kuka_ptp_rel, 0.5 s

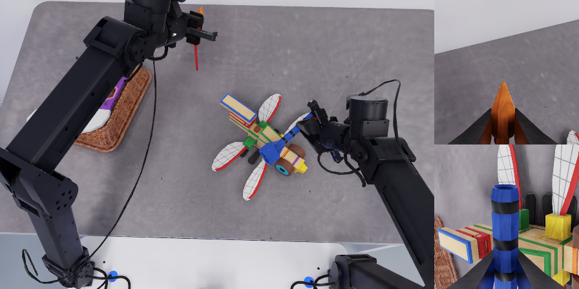R joints 3 72 49 -26 -27 58, 330 -203 143, 54 48 -69, -47 -51 -72, 16. L joints -28 112 115 -35 4 -5, 504 42 292, 72 -45 -53, -46 -88 12, 15. Camera -12 -14 824, 39 1 -92, 3 -100 0

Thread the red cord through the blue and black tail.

R: PTP_REL {A1 7.30, A2 1.09, A3 -6.26, A4 23.82, A5 -8.32, A6 -11.72}
R: GRIP(0.0)
L: PTP_REL {A1 -2.69, A2 -18.91, A3 -24.23, A4 27.22, A5 2.65, A6 0.82}
L: GRIP(0.0)
